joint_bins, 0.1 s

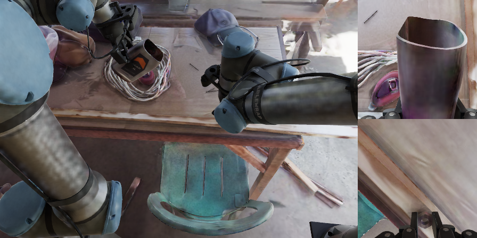R joints -36 -104 -120 -47 91 5, 390 -72 47, 0 0 -100, 75 -66 0, 21. L joints -81 -97 -108 -66 75 98, 521 262 174, 0 -28 -96, -100 -1 0, 57. Camera -111 -5 764, 56 11 -82, 11 -99 -6

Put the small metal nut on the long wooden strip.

128 128 128 128 128 128 10 128 128 128 128 128 128 48
